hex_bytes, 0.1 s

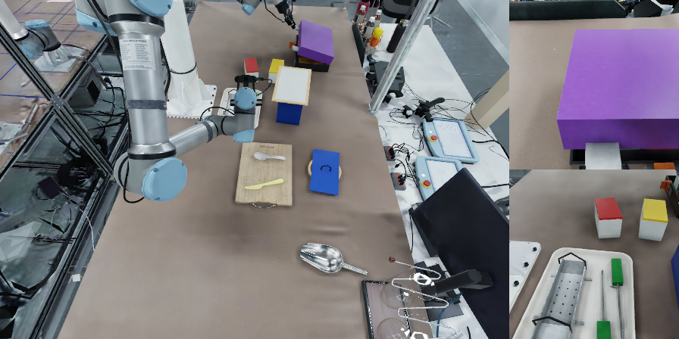R -33 818 928, -2 71 70, 100 1 2, 45. L 257 861 1720, 58 81 -7, -12 0 -99, 35. Camera 994, 1 82 57, 100 -1 0

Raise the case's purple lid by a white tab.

8008008008008008007CE8FC7FC7CF7FD870800FEE
